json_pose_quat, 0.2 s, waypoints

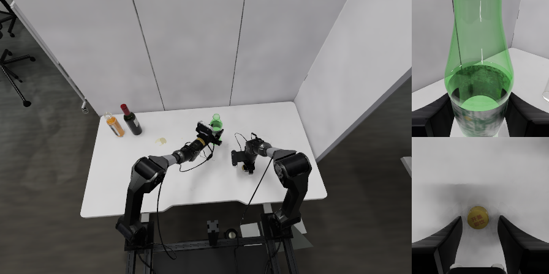R 289 -211 28, 0 4 -100, 100 -2 0, 47. L 448 -72 150, 73 -63 -27, -65 -76 0, 55. Camera -136 -6 1068, 51 -1 -86, -6 -100 -3
{"right": {"position": [0.289, -0.211, 0.028], "rotation": [0.017, -0.715, -0.698, -0.014], "gripper": 0.047}, "left": {"position": [0.448, -0.072, 0.150], "rotation": [0.209, 0.747, -0.279, 0.566], "gripper": 0.055}}

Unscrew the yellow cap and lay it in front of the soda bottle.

{"right": {"position": [0.283, -0.214, 0.020], "rotation": [0.025, -0.719, -0.695, -0.003], "gripper": 0.050}, "left": {"rotation": [0.210, 0.747, -0.279, 0.565], "gripper": 0.015}}
